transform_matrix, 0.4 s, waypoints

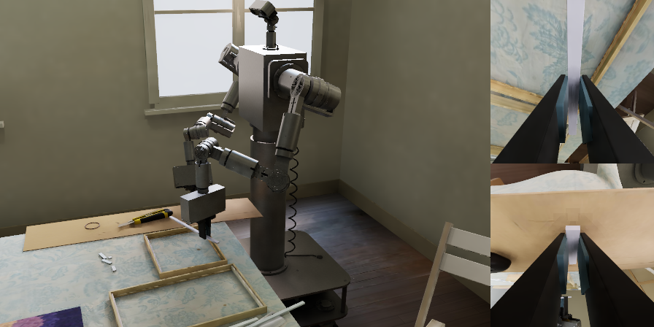R 343 35 28, 3 51 -86, -100 6 0, 9. L 408 408 83, -1 1 -100, -91 -41 0, 9. Base. Camera 778 1835 864, -32 -88 -34, -94 34 0
right matrix: -0.052 -0.998 0.031 0.343 -0.859 0.061 0.509 0.035 -0.510 -0.001 -0.860 0.028; gripper: 0.009
left matrix: 0.406 -0.914 -0.006 0.408 -0.914 -0.406 0.008 0.408 -0.010 0.002 -1.000 0.083; gripper: 0.009
base: 0.000 0.000 0.000

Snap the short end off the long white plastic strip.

right matrix: -0.057 -0.998 0.035 0.345 -0.858 0.066 0.509 0.034 -0.510 -0.001 -0.860 0.026; gripper: 0.000
left matrix: 0.450 -0.893 -0.005 0.415 -0.893 -0.450 0.008 0.420 -0.009 0.001 -1.000 0.085; gripper: 0.000
